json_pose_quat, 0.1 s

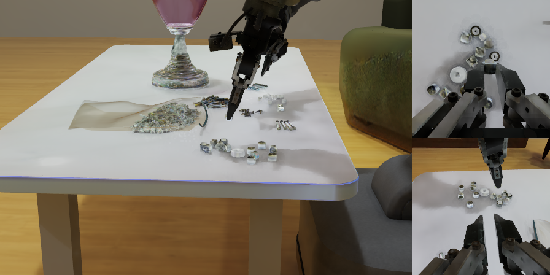R 262 88 115, 16 89 -43, 98 -10 16, 13. L 316 231 65, 30 5 -95, 0 -100 -5, 14. Camera 286 1347 365, 6 -95 -30, -100 -7 0
{"right": {"position": [0.262, 0.088, 0.115], "rotation": [0.306, -0.596, -0.598, -0.439], "gripper": 0.013}, "left": {"position": [0.316, 0.231, 0.065], "rotation": [0.024, -0.988, 0.005, -0.150], "gripper": 0.014}}

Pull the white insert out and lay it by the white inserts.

{"right": {"rotation": [0.306, -0.597, -0.598, -0.439], "gripper": 0.012}, "left": {"position": [0.307, 0.216, 0.071], "rotation": [0.009, -0.972, 0.152, -0.180], "gripper": 0.000}}
